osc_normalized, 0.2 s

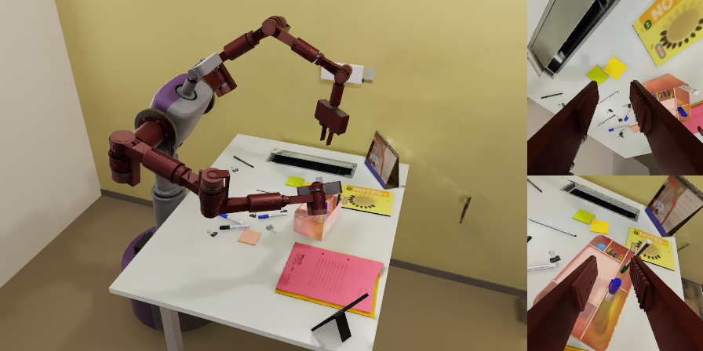R 621 6 180, -8 78 -63, 93 27 22, 34. L 559 285 257, -12 -4 -99, 79 -60 -8, 33. Camera 918 -1470 1279, -29 77 -56, 94 35 0

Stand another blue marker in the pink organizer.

[-0.021, 0.031, 0.012, -0.027, -0.037, 0.026, 0.27, 0.000, 0.000, 0.000, 0.000, 0.000, 0.000, 0.29]
